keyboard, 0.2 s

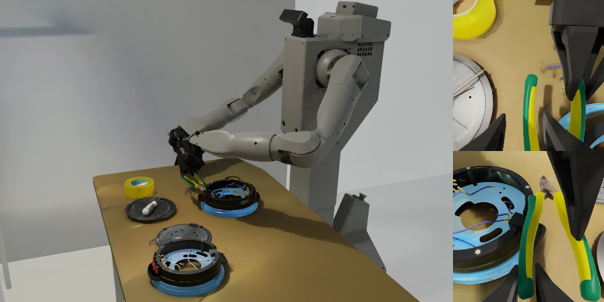R -140 769 1821, 44 52 -73, -86 0 -51, 15. L -170 741 1760, -31 81 50, 85 0 52, 33. Camera 882, 0 34 94, 100 0 0

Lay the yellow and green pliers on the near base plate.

R> x15 L> a1 f10 w4 e2 x1
